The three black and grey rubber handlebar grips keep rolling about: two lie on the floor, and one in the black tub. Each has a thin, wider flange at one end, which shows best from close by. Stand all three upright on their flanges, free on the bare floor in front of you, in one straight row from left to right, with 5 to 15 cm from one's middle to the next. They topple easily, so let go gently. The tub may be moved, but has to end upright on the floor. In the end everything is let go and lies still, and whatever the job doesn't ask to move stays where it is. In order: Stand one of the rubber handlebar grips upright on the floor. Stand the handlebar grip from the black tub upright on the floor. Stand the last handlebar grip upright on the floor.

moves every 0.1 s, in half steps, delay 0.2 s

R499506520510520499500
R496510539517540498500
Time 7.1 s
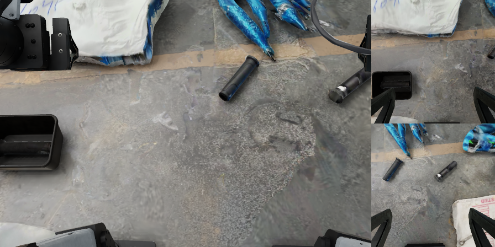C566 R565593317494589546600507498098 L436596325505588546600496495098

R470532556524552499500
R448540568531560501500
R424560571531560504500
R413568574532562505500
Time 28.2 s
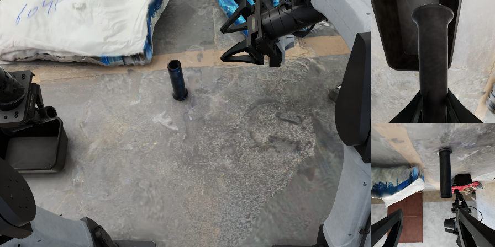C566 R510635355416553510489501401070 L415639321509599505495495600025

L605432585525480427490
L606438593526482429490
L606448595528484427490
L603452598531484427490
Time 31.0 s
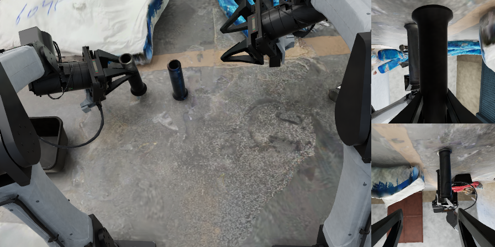C566 R510635355416553510489501401070 L458644349588533535463500593025

hold
L499512501506500497490
L498522504509500495490
L499534501507500493490
L499548496500500492490
L500552492495500494490
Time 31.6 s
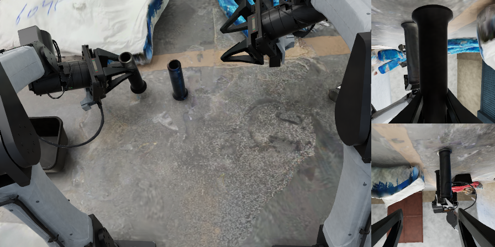C566 R510635355416553510489501401070 L458643350588531536463496593025

L502550490492500494490
L502540490492500497490
L500532492494500497490
L500530492493500496490
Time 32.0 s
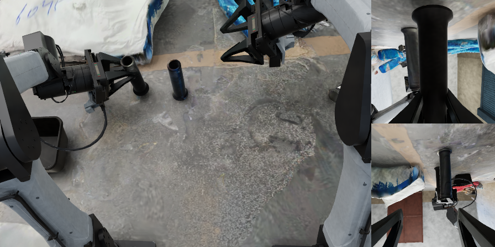C566 R510635355416553510489501401070 L459646350588530536463497593025

L500530492492500497490
L500530492492500497507
L500530492492500497500
L500526492494500497514
L500516492
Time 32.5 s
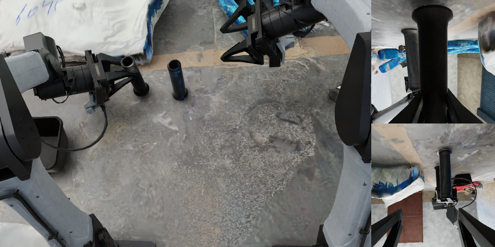C566 R510635355416553510489501401070 L459647350589530536463497593025

L499506496
L497502500501500501493
L496502501501500501504
L497502500499500501505
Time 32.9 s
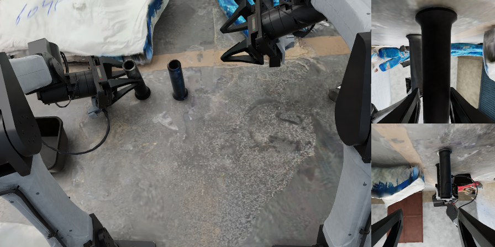C566 R510635355416553510489501401070 L459650348589529535464500593036

L497502500499500501534
L499502501499498501529
L499500501497498500516
hold
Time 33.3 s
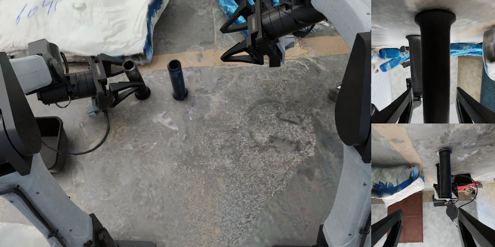C566 R510635355416553510489501401070 L459650348589529535464499593061

hold
hold
R523508492506494489500 L490492498502498514500
R546516485513490476500 L482484495508494529500
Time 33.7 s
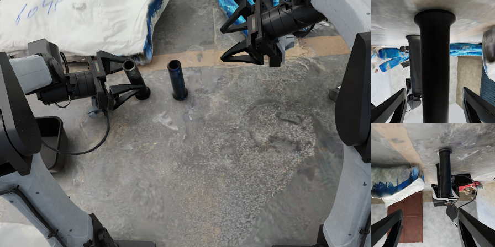C566 R510635355416553510489501401070 L459650349589529535464500593069

R581522479521484461500 L464456485520492545500
R608524472524480450500 L451426477531492556500
R630516469529474443500 L436408467538492561500
R644506466532468437500 L431410455536494559500
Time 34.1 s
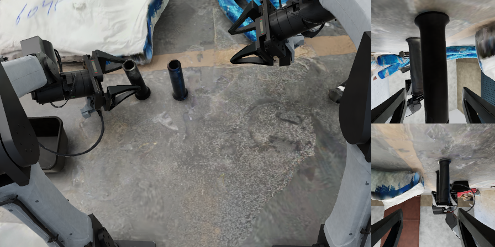C566 R515637354419557510492506401070 L457649348586535537462496592069

R647500464529462434500 L432424454526496542500
R648494462526458434500 L436434458515500525500
R647490461521454434500 L443450483511500515500
R648490460513452435500 L451460497511500512500
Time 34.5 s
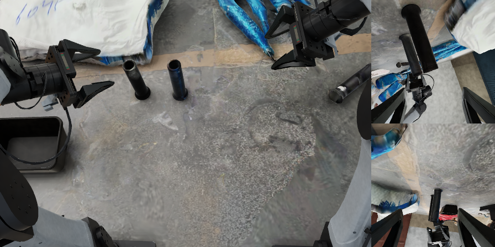C566 R537640352437576512507520402070 L445632342571547551460467586069

R648494460508450438500 L473480501507502507500
R648502462501448439500 L490490501503502506500
R640518465492450445500 L500494500504504504500
R633532469486454447500 L501492501504504504500
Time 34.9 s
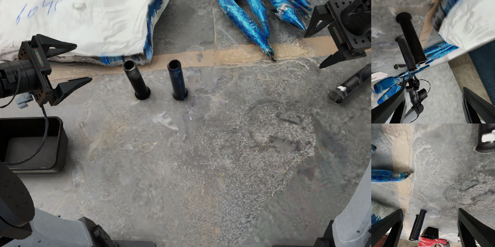C566 R559638351458590511530526408070 L437627341568548555460462583069

R610538474484462457500 L500492503505504506500
R590536479487470466500 L500492503505504506500
R556528483489480477500 L498492504504502504500
R532524487491486484500 L500494503
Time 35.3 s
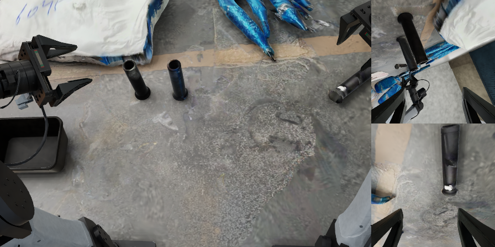C566 R576642349476597504550515415070 L437627341569548554460462584069

R516514491493490490500
R512512492495494491500
R510508493495494491500
R510508493495496491500
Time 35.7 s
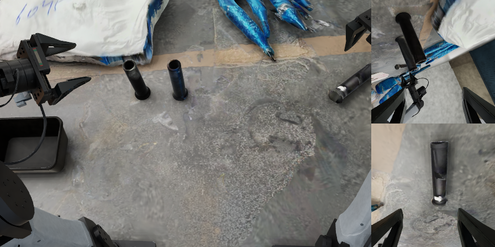C566 R580644349481598500555511417070 L437626341568548555461461583069

R509506492496496493500
R509506492496496493500
R507504493496496493500
R503504494496496496500
